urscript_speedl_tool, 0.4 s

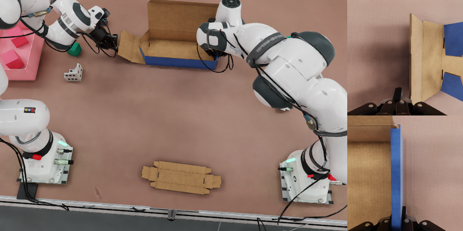R 220 1137 787, 0 100 0, 100 0 -4, 10. L -249 1120 819, 53 85 -4, 85 -53 -6, 0. Camera 1166, 1 92 39, 100 -2 0

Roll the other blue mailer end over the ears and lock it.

speedl(in_tool([0.000, 0.000, 0.000, 0.00, 0.00, 0.00]), a=5) # right
rq_move(255) # right
speedl(in_tool([0.001, 0.070, -0.026, 0.04, 0.00, 0.01]), a=5) # left
rq_move(254) # left
